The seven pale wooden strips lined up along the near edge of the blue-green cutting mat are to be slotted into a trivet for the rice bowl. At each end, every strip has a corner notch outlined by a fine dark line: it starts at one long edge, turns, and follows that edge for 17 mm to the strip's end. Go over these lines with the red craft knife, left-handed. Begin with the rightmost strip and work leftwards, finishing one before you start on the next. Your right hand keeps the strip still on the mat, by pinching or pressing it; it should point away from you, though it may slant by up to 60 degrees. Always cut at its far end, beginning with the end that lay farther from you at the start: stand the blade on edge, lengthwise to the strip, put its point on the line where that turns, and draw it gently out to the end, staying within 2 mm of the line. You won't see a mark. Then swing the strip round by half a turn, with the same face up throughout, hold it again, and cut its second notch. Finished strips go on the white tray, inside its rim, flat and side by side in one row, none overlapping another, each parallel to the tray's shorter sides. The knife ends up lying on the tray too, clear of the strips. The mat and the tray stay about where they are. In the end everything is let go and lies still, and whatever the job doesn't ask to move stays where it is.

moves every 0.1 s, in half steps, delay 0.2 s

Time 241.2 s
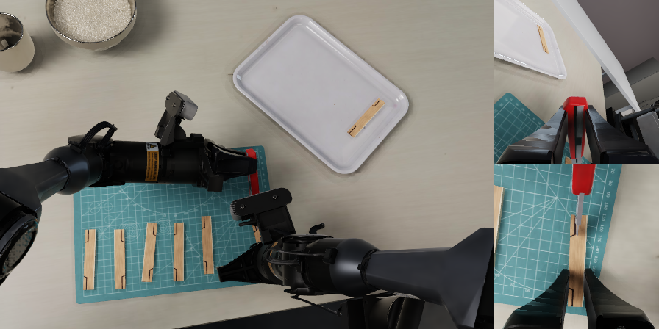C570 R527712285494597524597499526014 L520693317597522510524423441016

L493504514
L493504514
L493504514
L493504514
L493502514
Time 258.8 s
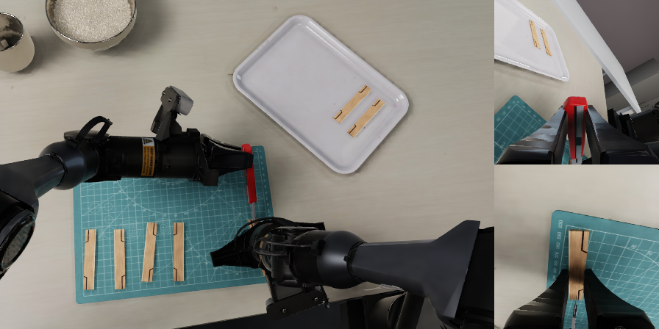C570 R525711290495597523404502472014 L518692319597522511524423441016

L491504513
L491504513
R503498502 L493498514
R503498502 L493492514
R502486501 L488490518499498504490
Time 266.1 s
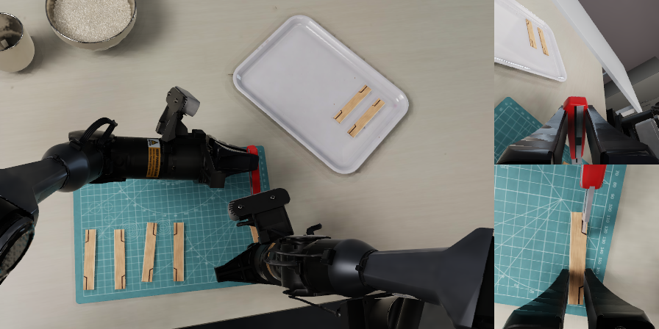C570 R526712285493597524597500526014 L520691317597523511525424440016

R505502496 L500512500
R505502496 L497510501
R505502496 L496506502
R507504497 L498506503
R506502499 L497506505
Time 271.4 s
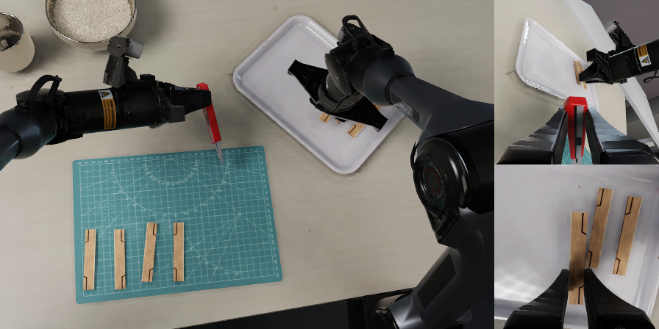C570 R555705349515597518579499438014 L501686339591528531541424450016

R507516512500508500490
R502516511
R501506513
R501498513
R502492511
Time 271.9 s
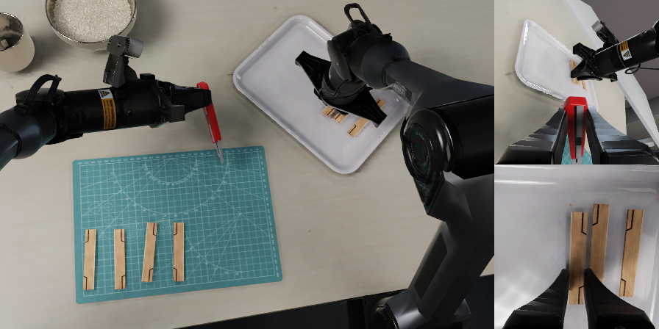C570 R556710350516598515575498434014 L501686339591528532541424450016

R502490508
R503488507
R503488507
R503490507
R501490506
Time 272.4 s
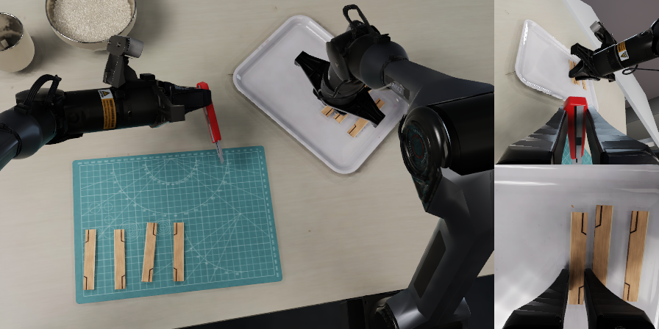C570 R556711351516597515575498434014 L501686339591528532541424450016

R499490504
R499492504
R499492504
R498494503
R499496502
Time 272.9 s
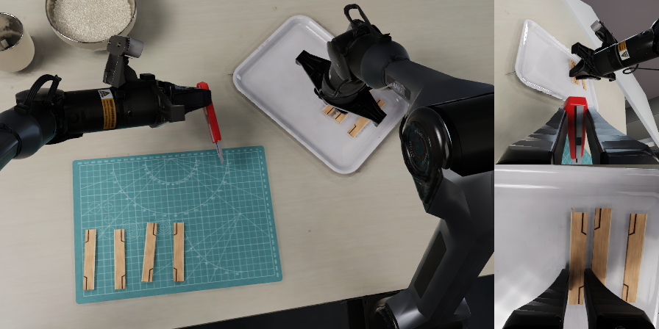C570 R557710351516597516575498434014 L501686339591528532541424450016

hold
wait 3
R500506500
R499512502
R499514502
R500516500
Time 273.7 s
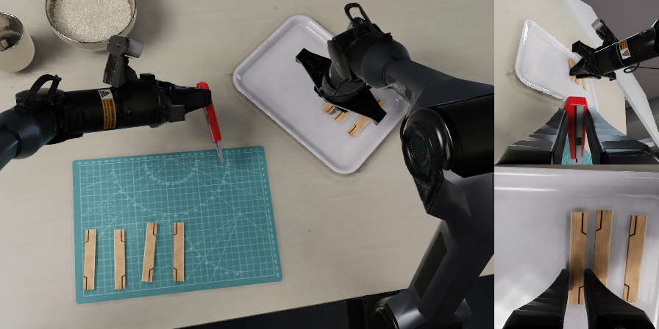C570 R556709352516597517575499434014 L501686339591528532541424450016

R500516500
R498516499
R498512499498500499514
R499508497498500499507
R499492497498498499505
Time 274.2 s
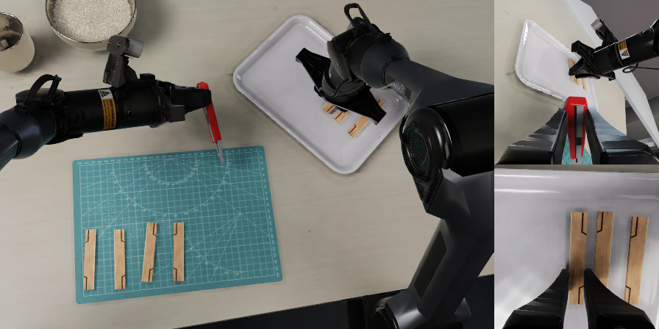C570 R557710352516597517575499434015 L501686339591528532541424450016

R498478496
R497466493497494501500
R497456491497492501500
R493468478494480501500
R490480469493468503500
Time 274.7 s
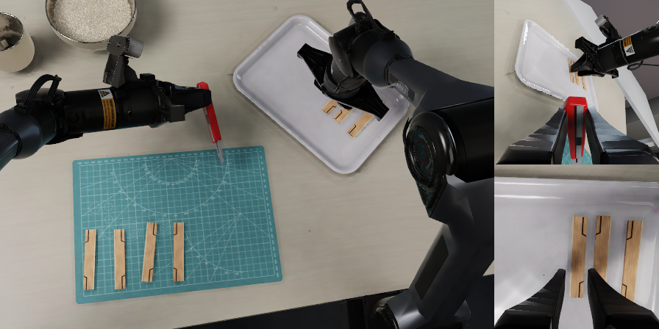C570 R557704352516597519577500436021 L501686339591528532541424450016

R485492451491446503500
R482500434488430504500
R473504419485408504513
R463504412484394506513
R453504402483376503507
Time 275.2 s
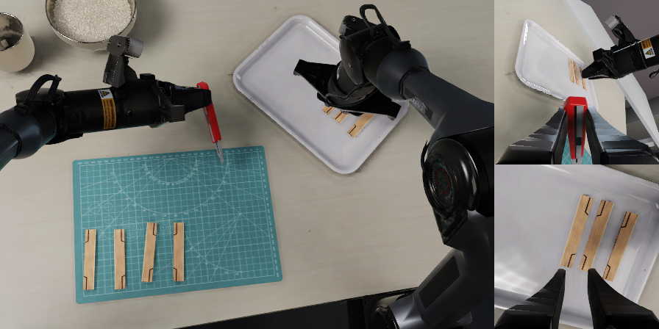C570 R554701341507598516597498475030 L501686339591528532541424450016

R443504396482362502500
R434506390481354496500
R429506387478350493500
R425508386480350487500
R421508388482350483500
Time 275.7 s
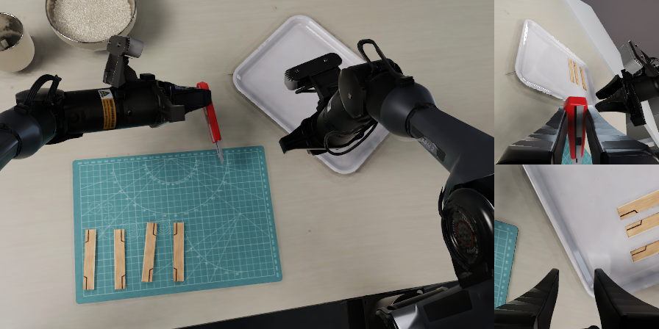C570 R542700322496600506576499565033 L501686339591528532541424450016

R418508393486352481500
R416506399490352479500
R415506408496352478500
R410504419500350478500
R407508427505352479500
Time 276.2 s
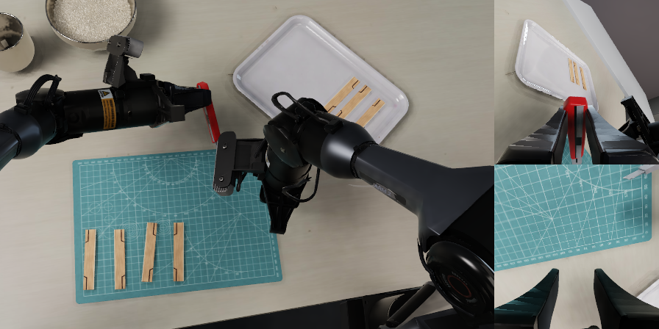C570 R526700304505600500492500600033 L501686339591528532541424450016

R405510433509354480500
R410512441510364482500
R416512450513374485500
R427514462511392488500
R434514469511406491500
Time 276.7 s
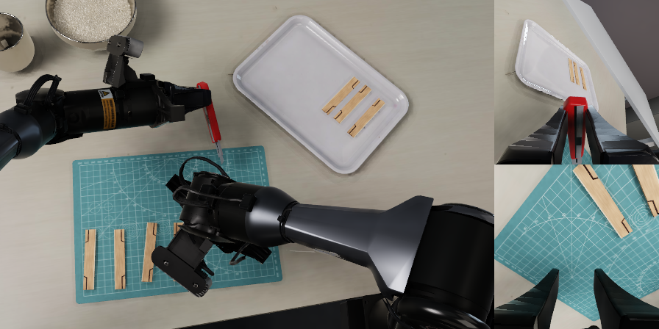C570 R506701291509599515412500548033 L501686339591528532541424450016

R447514478508428496500
R456514482507444497500
R472514488504464498500
R482514490501476498500
R490512493499486497500
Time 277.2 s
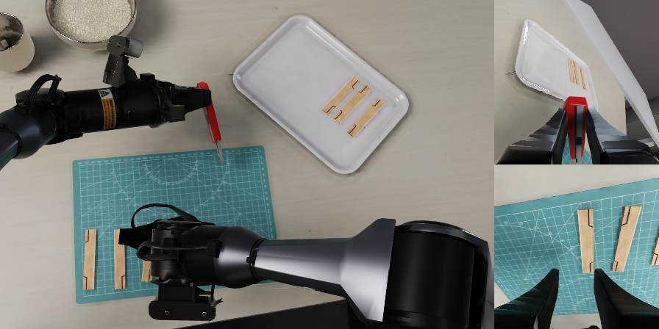C570 R496701287502597524400502502033 L501686339591528532541424450016

R495512494499492497500
R496512495499494497500
R498510496
R498510496
R498508496
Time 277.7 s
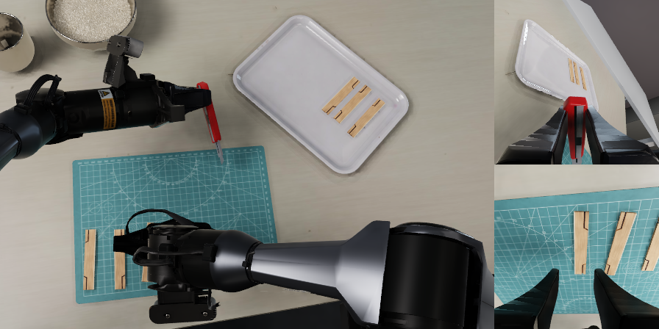C570 R496702287502597524400502498033 L501686339591528532541424450016

R498506496
hold
hold
hold
hold
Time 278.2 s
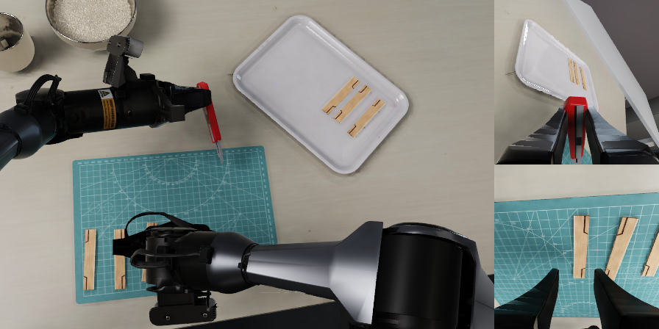C570 R495703287502597524400503496033 L501686339591528532541424450016

hold
R500506500
R499512502
R499520502
R498526503500498500500
R501532503
R505536503
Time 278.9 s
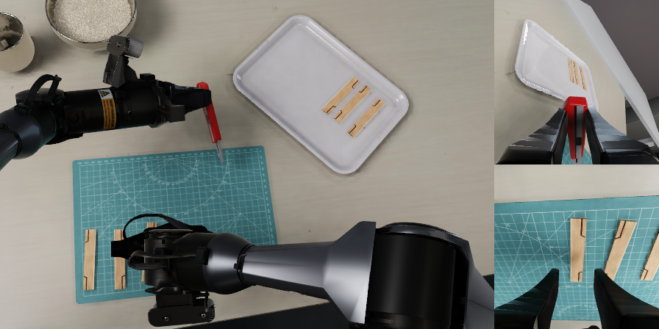C570 R494706287501597524400502494033 L501686339591528532541424450016

R508532503
R509528501
R509520501
R509514501
R509508501
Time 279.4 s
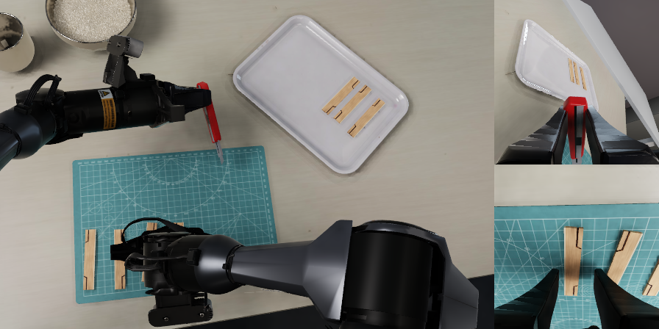C570 R493711287501597524400502493033 L501686339591528532541424450016

R510506500
R510504500
R510504500
R509504501
R507504500
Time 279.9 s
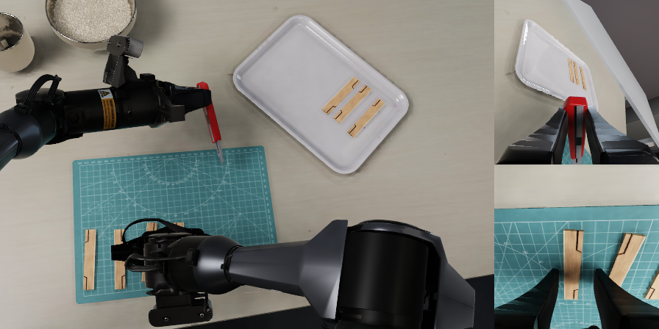C570 R494711287501597524400502494033 L501686339591528532541424450016

R507500500501500498466
R507498500501500498466
R506486499499500497481
R507476500499500497487
R523474501499498497487
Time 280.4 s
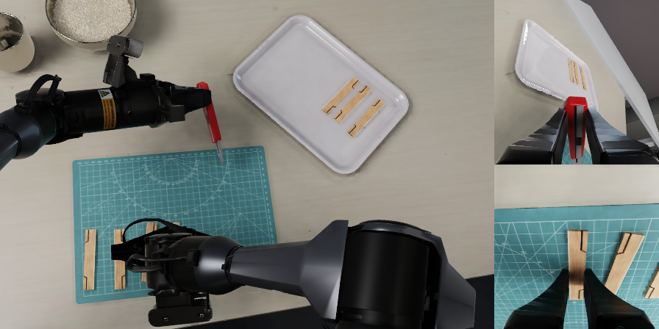C570 R494711287500597524400502494014 L501686339591528532541424450016

R534472504500494500487
R565478508500488500490 L502502497
R587484511499482502490 L507502493501502498490
R598488513498476503490 L517504478501508498490
R598490516499474504490 L529504464502510497490
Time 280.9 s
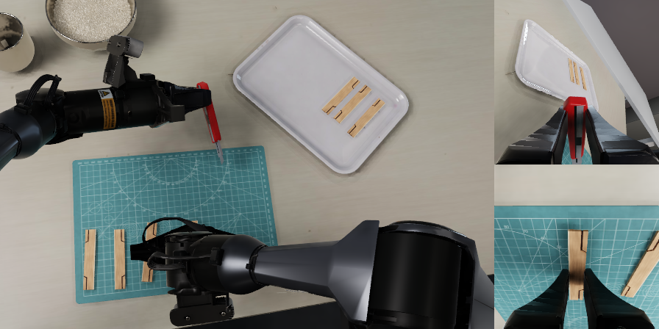C570 R505708288502597524401505490014 L501686339591528532541424450016

R586492515501474506490 L543504444502516497490
R576494516501476506490 L554500431502520494490
R545502512501482506490 L561504425503522492490
R520510509501488506490 L562510423503522492490
R501514506501494506490 L557516427503520492490
